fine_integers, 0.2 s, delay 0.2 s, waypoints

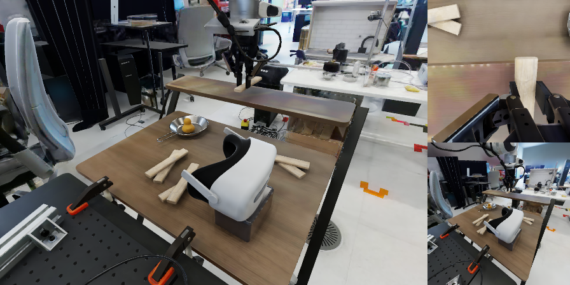R 774 19 178, -1 -1 -100, -3 100 -1, 23. Camera 196 -318 404, 65 52 -55, 60 -80 -4
77404,1892,17755,404,-31356,144,2340

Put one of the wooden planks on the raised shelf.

77217,2221,18097,660,-31364,63,2
